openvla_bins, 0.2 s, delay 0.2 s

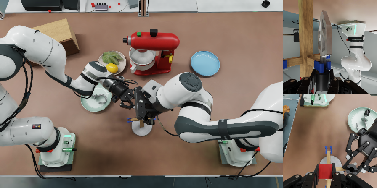R 1 96 784, -42 37 83, -10 -93 36, 27. L -4 65 876, 77 60 -20, 63 -73 27, 31. Camera 1058, -1 -36 -93

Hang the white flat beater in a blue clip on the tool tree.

128 128 128 128 128 128 1 128 128 128 128 128 128 139
